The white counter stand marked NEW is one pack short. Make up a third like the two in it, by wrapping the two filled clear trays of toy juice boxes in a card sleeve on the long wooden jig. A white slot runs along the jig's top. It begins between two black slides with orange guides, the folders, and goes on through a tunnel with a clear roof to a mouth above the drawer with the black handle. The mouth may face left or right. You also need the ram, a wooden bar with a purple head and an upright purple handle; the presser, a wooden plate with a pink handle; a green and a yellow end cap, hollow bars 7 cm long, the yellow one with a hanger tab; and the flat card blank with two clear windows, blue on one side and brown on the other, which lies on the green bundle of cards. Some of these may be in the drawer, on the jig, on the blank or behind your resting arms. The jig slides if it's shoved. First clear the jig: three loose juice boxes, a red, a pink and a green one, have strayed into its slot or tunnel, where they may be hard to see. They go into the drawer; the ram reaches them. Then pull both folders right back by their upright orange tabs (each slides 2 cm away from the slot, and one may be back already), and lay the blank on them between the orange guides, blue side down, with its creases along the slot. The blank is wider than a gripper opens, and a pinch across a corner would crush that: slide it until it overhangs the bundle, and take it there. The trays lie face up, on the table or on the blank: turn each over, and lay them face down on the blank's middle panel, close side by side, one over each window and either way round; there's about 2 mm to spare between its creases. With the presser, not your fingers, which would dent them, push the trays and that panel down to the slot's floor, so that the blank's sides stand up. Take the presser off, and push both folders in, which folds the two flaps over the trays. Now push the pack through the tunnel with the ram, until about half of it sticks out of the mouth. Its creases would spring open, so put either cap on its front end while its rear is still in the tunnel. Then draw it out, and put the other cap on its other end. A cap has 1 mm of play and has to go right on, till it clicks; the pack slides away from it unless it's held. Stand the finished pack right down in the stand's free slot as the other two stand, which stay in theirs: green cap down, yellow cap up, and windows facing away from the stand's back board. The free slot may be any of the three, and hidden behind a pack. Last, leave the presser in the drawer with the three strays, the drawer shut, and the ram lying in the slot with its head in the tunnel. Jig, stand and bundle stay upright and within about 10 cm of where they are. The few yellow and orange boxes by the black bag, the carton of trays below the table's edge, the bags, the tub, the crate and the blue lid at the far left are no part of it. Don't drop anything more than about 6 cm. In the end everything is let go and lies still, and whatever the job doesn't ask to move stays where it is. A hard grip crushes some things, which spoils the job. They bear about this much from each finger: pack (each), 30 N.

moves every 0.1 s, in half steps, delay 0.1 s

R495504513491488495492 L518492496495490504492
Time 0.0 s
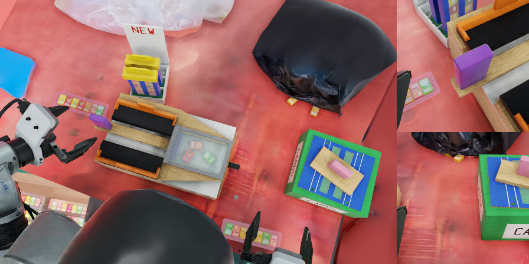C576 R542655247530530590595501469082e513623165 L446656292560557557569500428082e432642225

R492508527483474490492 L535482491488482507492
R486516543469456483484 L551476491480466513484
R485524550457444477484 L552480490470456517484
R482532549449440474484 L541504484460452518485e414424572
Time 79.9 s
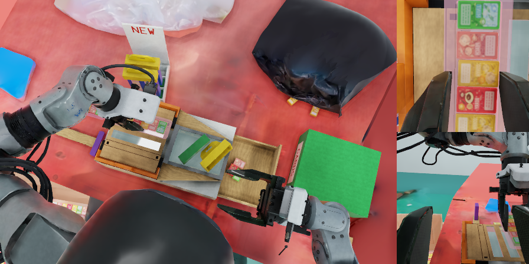C576 R512632259405484526526499596049e561627203 L476665295541590488471500404029e425619268

L498520496
L498516496
L499516494
L499516494
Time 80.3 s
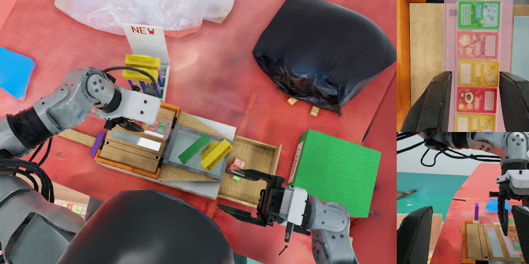C576 R512632259405484526526499596049e561627203 L476668295541590488471500404029e425620268

L499514494
L500512496
L501512493
L501510493
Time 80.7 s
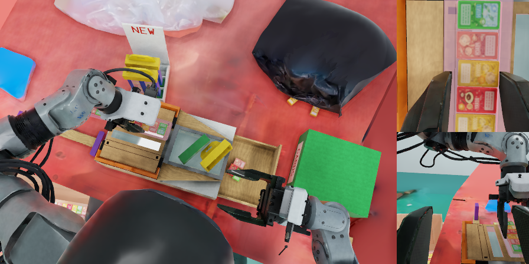C576 R512632259405484526526499596049e561627203 L476669295541590488471500404029e425621268

L500508496
L499506494500500500514
L499506494500500500506
L502504495
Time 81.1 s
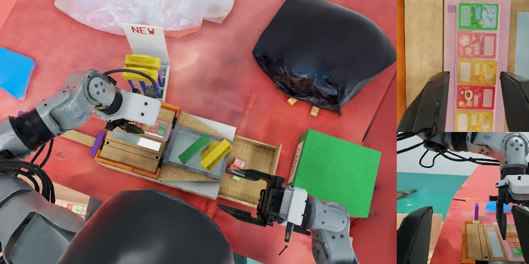C576 R512632259405484526526499596049e561627203 L475670295541590488471500404034e425621268

hold
hold
L500502496
L500502496
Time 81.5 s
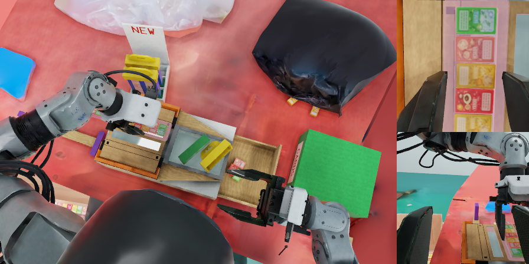C576 R512632259405484526526499596049e561627203 L476670295541590488471501404035e425621268

L500502496
hold
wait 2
L492476501
L483450505
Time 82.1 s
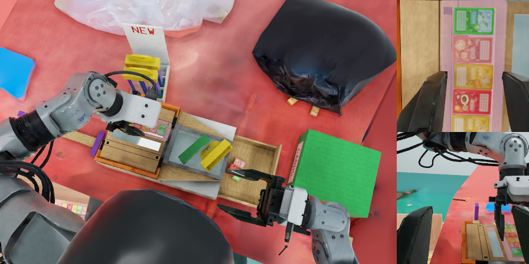C576 R512632259405484526526499596049e561627203 L475670294541591488471501404035e424620267

L461446517501500506513
L445456528503500512513
L433466536505500517507
L455476526505500511500
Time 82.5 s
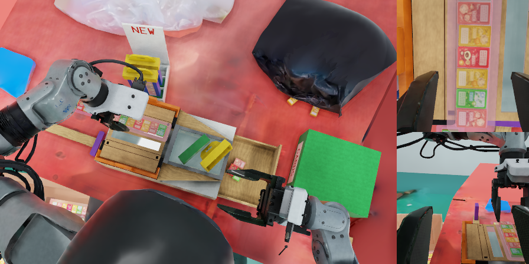C576 R512632259405484526526499596049e561627203 L468663297535593489471499404046e422615267

L456494528505500511500
L442510532506500515500
L424518542510498522500
L441514530506500519500
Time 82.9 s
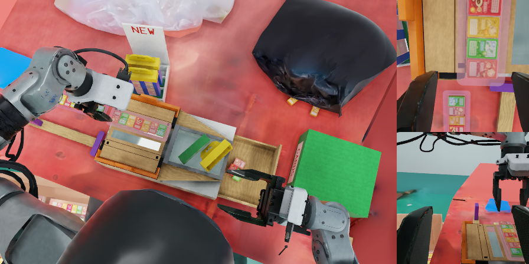C576 R512632259405484526526499596049e561627203 L459662302528596491471500404047e421612267

L445524528505500517500
L441536530506500519500e505502507
L433548531507498521500e508510508
L449538522505498515500
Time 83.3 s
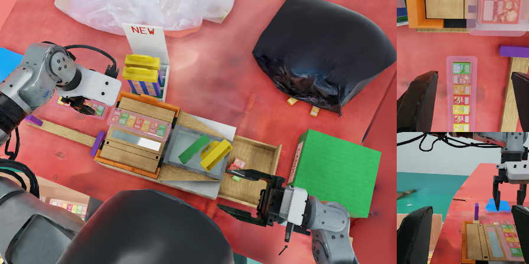C576 R512632259405484526526499596049e561627203 L448669308516599495470500404047e422613267

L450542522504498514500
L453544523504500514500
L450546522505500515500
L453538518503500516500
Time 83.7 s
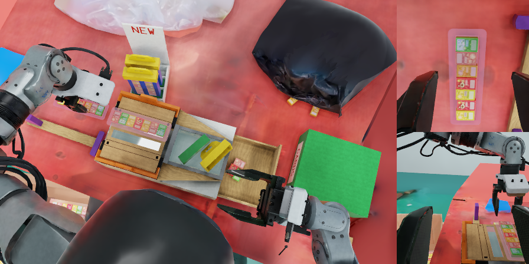C576 R512632259405484526526499596049e561627203 L442676311510599497471500404047e424616268

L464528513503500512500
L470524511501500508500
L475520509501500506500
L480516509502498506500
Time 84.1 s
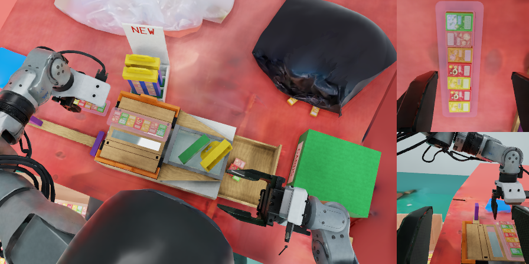C576 R512632259405484526526499596049e561627203 L437681313505600498471499404047e426619270

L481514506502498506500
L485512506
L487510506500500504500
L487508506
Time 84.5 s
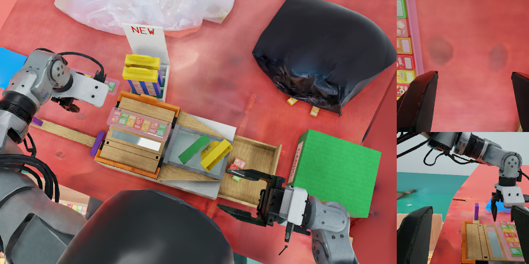C576 R512632259405484526526499596049e561627203 L435684314503600498471499404047e427621270

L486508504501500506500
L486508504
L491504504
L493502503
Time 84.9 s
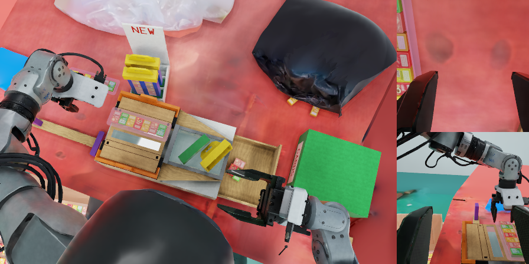C576 R512632259405484526526499596049e561627203 L434685314501600499471499404047e428622271

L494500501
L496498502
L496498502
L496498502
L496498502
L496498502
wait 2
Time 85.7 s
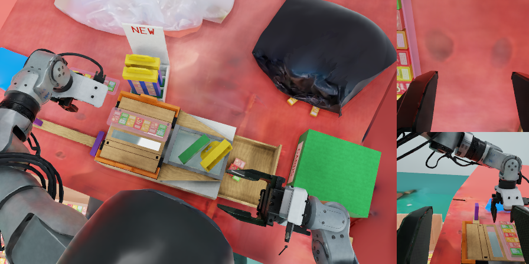C576 R512632259405484526526499596049e561627203 L433686314501600499471499404047e428622271

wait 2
L499480503501496497494
L500462504503490497494
L512470519510462483500
L522490532518438470500
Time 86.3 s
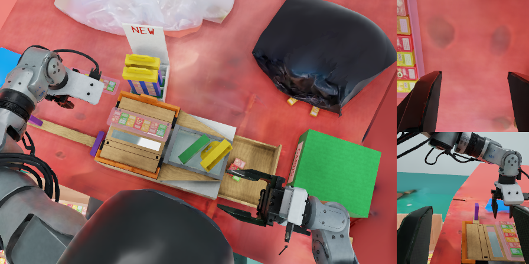C576 R512632259405484526526499596049e561627203 L432681315501600501478501402042e427621270

L522504541521420463500
L520508541523416462500
L518510542523416462500
L516510541522416464500
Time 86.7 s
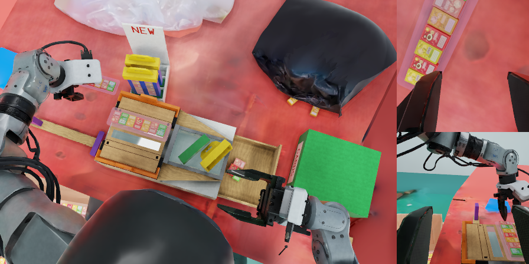C576 R512632259405484526526499596049e561627203 L435683322516597517521513403041e427623269

L517508543522416464500
L512506543521416463500
L511508541521416463500
L509508540521416463500
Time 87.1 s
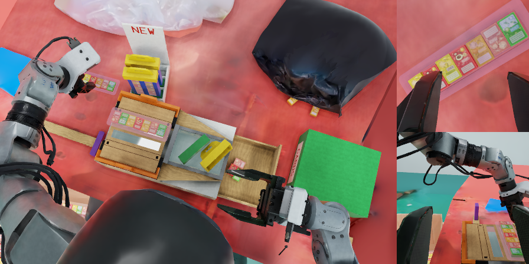C576 R512632259405484526526499596049e561627203 L437685329521589539568516428041e430629268

L509508540522416464500
L510504544522416464500e552548495
L509530542518434470500e561534510
L502558540513450479500
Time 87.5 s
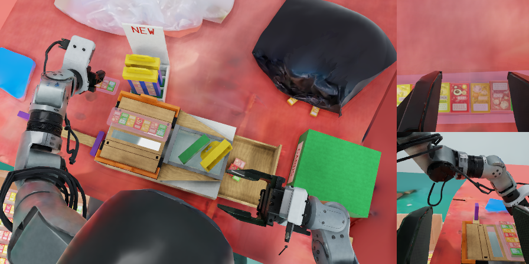C576 R512632259405484526526499596049e561627203 L441688336515579559596503471041e437637267

L493554523507474495500
L494540502502490499500
L498524494
L507516501
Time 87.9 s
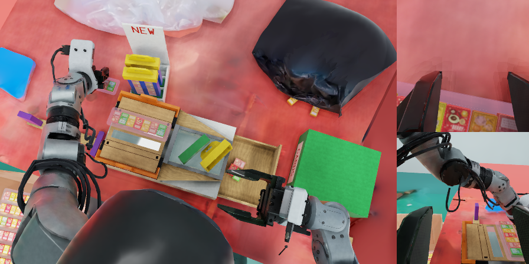C576 R512632259405484526526499596049e561627203 L439696340508576564599499489041e444637271

L508508499
L505506491
L501500482
L504500474
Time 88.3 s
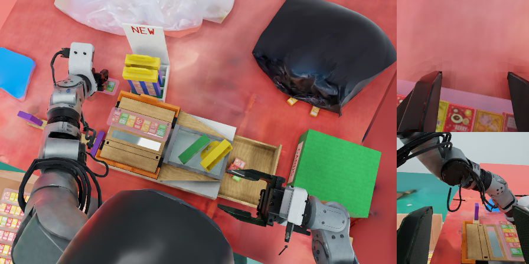C576 R512632259405484526526499596049e561627203 L438697339508576565599500488041e444637271

L504500468
L505500465
L505502465
L505502465
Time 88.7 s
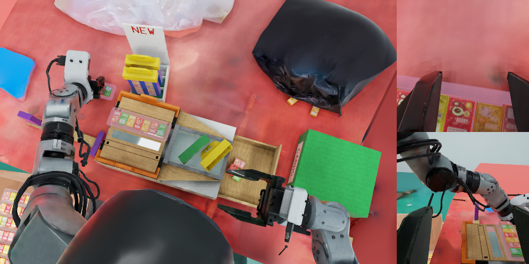C576 R512632259405484526526499596049e561627203 L436697334508575566599501488041e441641263

L504504463
L500504461
L500506461
L500506459
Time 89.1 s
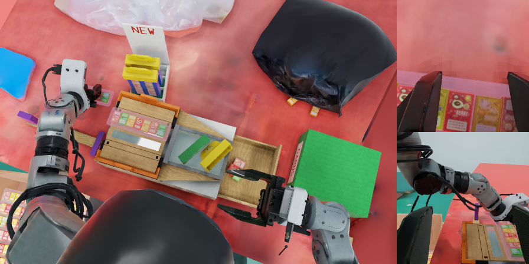C576 R512632259405484526526499596049e561627203 L435696328508575566599501487041e438644256

L502506464
L504508468
L505508476
L505510482
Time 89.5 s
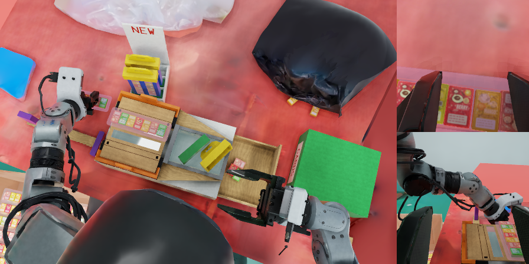C576 R512632259405484526526499596049e561627203 L434696324508574566599500487041e436644252

L505510487
L506510489
L506510489
L506510489
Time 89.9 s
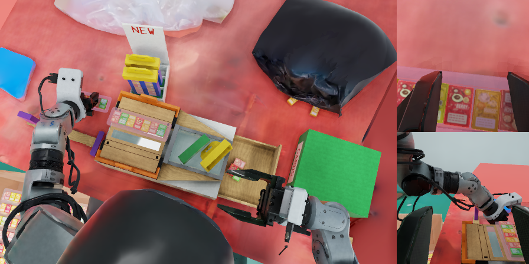C576 R512632259405484526526499596049e561627203 L434696324508574566599500487041e436645252

L504510489
L504508489
L502508490
L504506494
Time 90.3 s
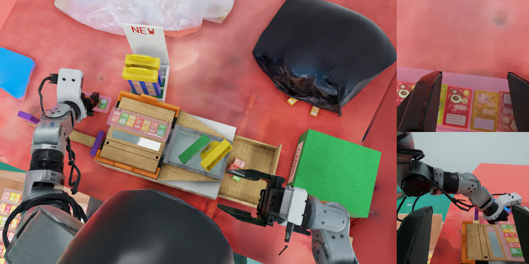C576 R512632259405484526526499596049e561627203 L435696323509574566599500487041e436645251

L502506495
L502506495
L502504495
L500504496
L501504497
L501504497
L501504497
hold
L502492504
L505482511
L504462509
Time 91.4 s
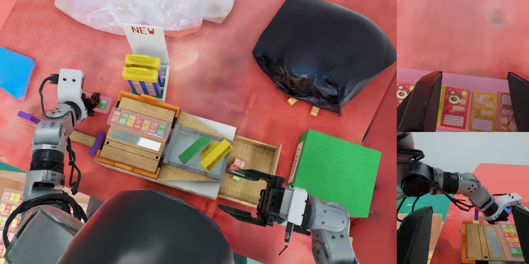C576 R512632259405484526526499596049e561627203 L435696323509575566599499487041e436645251

L500440511
L488434523500516511506
L476432541502532521506
L471444539493558534500
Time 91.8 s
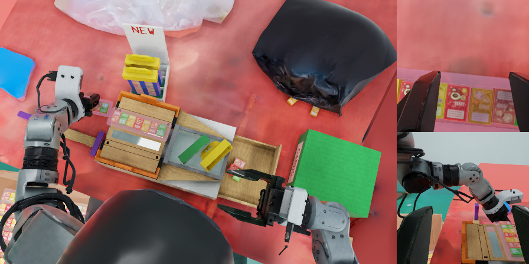C576 R512632259405484526526499596049e561627203 L435691322511580559598499482045e433642253

L471456528484574539500
L469462520482582545500
L475470513480586544500
L481476506481588546500
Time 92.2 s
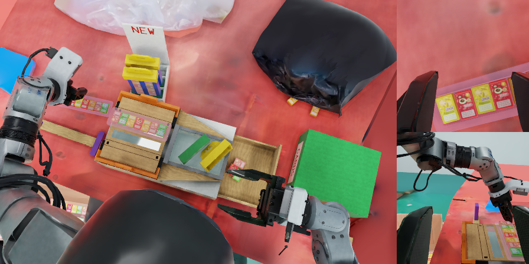C576 R512632259405484526526499596049e561627203 L430685324515591538577513437047e427630263

L481480502479590546500
L489488494479590546500
L492492491479592546500
L496498486477592547500
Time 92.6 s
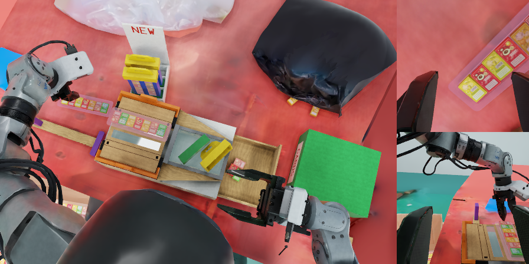C576 R512632259405484526526499596049e561627203 L428685321508598518538514409047e428624269

L502498488477592547500
L505498491482578538500
L508500494486564532500
L508494503495540518500
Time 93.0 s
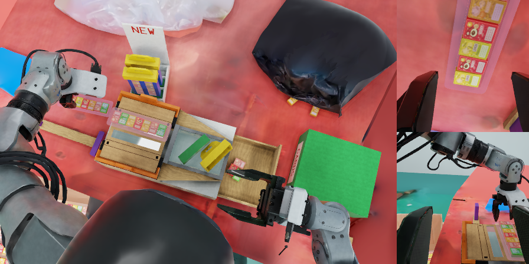C576 R512632259405484526526499596049e561627203 L429687317488599502490501400047e430623272

L506488513501522508500
L504484518504510500500
L502484521506508499500
L502484521508508499500
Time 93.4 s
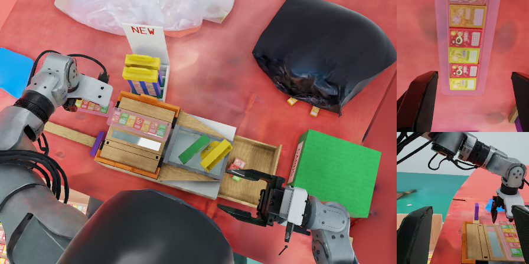C576 R512632259405484526526499596049e561627203 L430688315483599499480496402047e431623273

L504484518508508499500
L505486515506504499500
L501490513
L499494507
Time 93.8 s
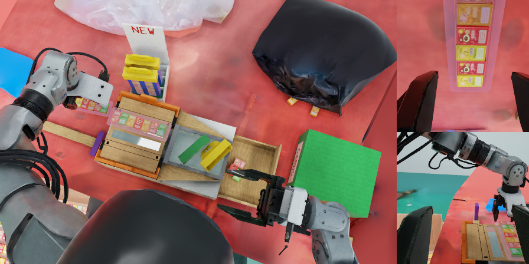C576 R512632259405484526526499596049e561627203 L431686317483599502476498403047e431623273

L499498503
hold
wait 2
L499510498
L498522496
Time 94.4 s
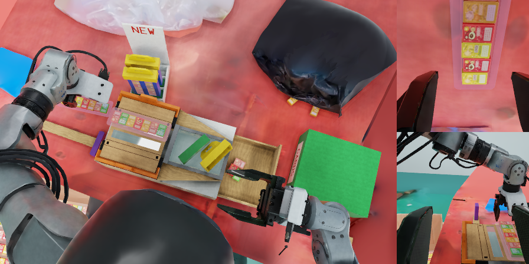C576 R512632259405484526526499596049e561627203 L430686318483599503476499403047e431623273

L499534494
L499538494498498501500
L499534494
L498528496
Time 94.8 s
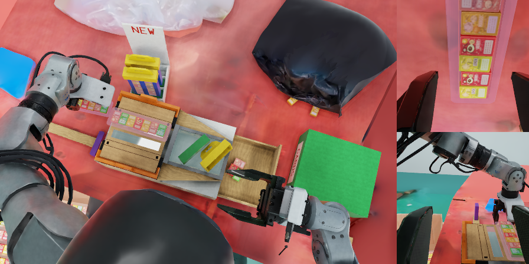C576 R512632259405484526526499596049e561627203 L430692317484599503478499402047e433625273

L498518496
L501514497
L501514497
L501516497
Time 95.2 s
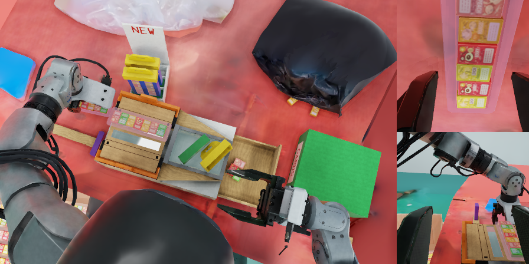C576 R512632259405484526526499596049e561627203 L430694317483599503479499402047e434627273

L501516497
L499516498
L501516497
L501512497
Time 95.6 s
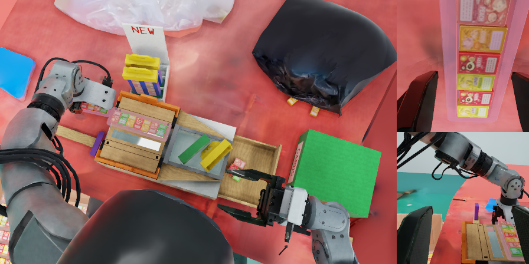C576 R512632259405484526526499596049e561627203 L430697317484599503478499402047e436628274

L501508497498502501492
L502504499500502500492
L503504497498502501484
L503504497497502499484
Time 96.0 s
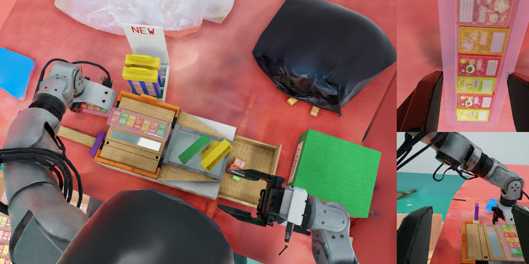C576 R512632259405484526526499596049e561627203 L430697317484599503478499402034e437628274

L501502497498500501484
L503502497500500500484
L503502497500500500492
L501502497499502498492
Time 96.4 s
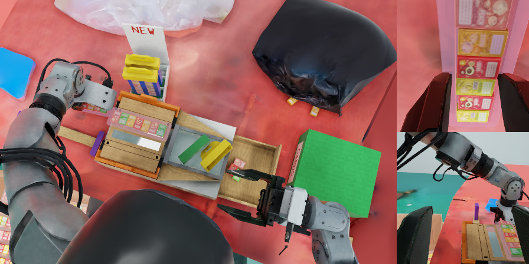C576 R512632259405484526526499596049e561627203 L430697317483599503478499402028e437628274

L499502498497500499492
hold
hold
hold
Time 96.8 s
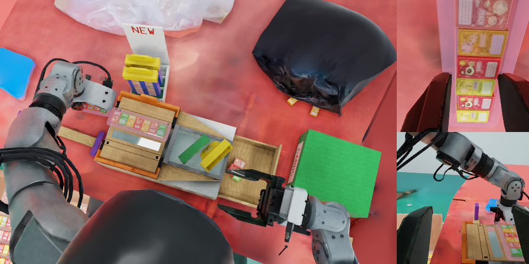C576 R512632259405484526526499596049e560627203 L430697317483599503478499402028e437628274

hold
R487506525501500506500 L501474497500500496490
R473512549504500514500 L501448497499500492490
R465520565503500516500 L515404494493502464490
R463526566502500514500 L528374494491500439490
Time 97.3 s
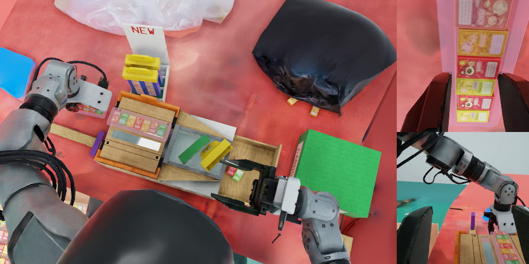C576 R509633265406477526527499596049e558631208 L428692315486599500478497403028e432625273

R479520542501500508500 L547366482486502419490
R492514517 L568370477488504412490
R501506502 L573372473488502412490
R496500500 L572372471489500413490
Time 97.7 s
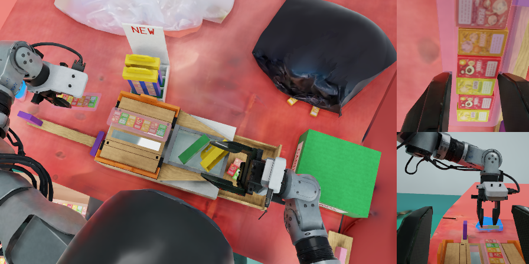C576 R506635272408472526527500596049e553636215 L435672309529595488477495403028e425616269

R496500500 L587382464489500413490
R496498500 L596392456489500413490
R496498500 L615414443486502417490
L625420446490500422490
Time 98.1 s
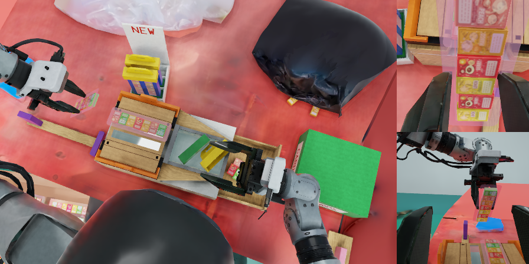C576 R506635272408472526527500596049e553636215 L448655300569569479476494403028e420611265

L631426450493500424490
L632430447494500426490
L631438445494500431490
L626448439490502437490
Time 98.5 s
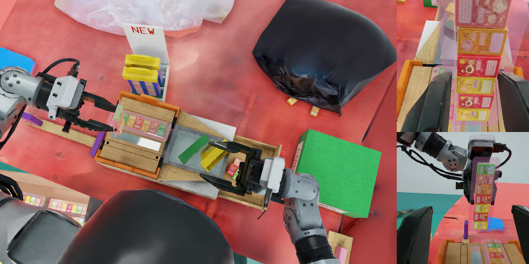C576 R506635271407472526527500596049e553636215 L470646289592531475475497403028e418612260

L623460436490502441490
L620476430490504448490
L600488439491504460490
L580494448494504472490
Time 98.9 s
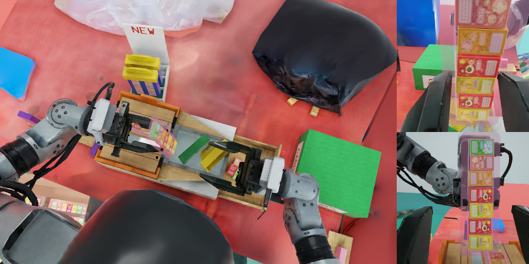C576 R506635271407472525526500596049e553636216 L494639277596490475474500403028e420625257

L543498468497502488490
L519498483
L504498494
hold
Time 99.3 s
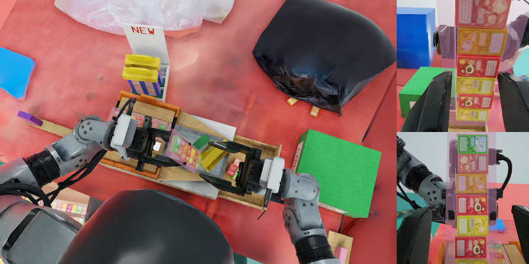C576 R505635271407472525526500596049e553636216 L499639274595484475474499403028e423631255

L499496498
L499496498
hold
hold
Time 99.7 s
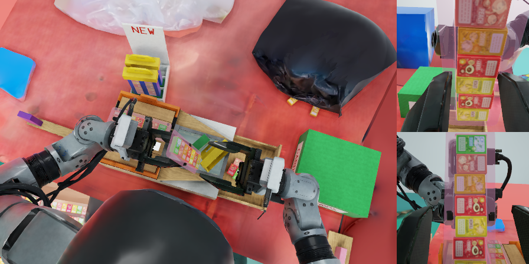C576 R505635271407472525526500596049e553636216 L499639273595484474474499404028e423631255

hold
hold
hold
hold
